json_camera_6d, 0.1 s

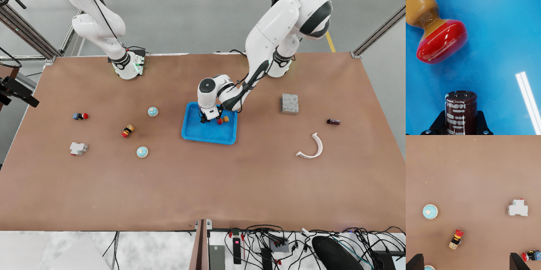R -564 -98 493, 0 45 89, -100 -8 3, 88. L 20 -106 1002, 0 30 96, -35 90 -28, 32. Camera 948, -1 -33 -94
{"right": {"position": [-0.564, -0.098, 0.493], "rotation": [-0.083, 0.889, -0.451, -0.997, -0.075, 0.035], "gripper": 0.088}, "left": {"position": [0.020, -0.106, 1.002], "rotation": [0.937, 0.333, -0.106, -0.349, 0.895, -0.277], "gripper": 0.032}}

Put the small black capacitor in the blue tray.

{"right": {"position": [-0.564, -0.098, 0.493], "rotation": [-0.083, 0.889, -0.451, -0.997, -0.075, 0.035], "gripper": 0.088}, "left": {"position": [0.018, -0.098, 1.012], "rotation": [0.940, 0.316, -0.128, -0.340, 0.890, -0.302], "gripper": 0.000}}
